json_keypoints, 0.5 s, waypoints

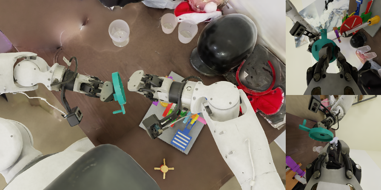R 319 148 372, -46 83 -31, 9 39 92, 21. L 277 187 276, 50 -86 -12, 28 29 -91, 4. Camera 203 -3 1264, 13 12 -98, 69 -72 0
{"right": {"points": [374.4, 47.8, 408.3, 317.5, 140.1, 353.0, 321.3, 155.9, 390.3]}, "left": {"points": [217.0, 290.2, 290.3, 280.3, 190.6, 265.6, 273.5, 183.8, 287.3]}}

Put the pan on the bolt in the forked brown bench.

{"right": {"points": [375.3, 48.3, 407.9, 318.2, 140.8, 353.3, 322.0, 156.1, 389.7]}, "left": {"points": [220.1, 284.1, 290.3, 283.7, 183.4, 272.5, 277.4, 178.2, 290.8]}}
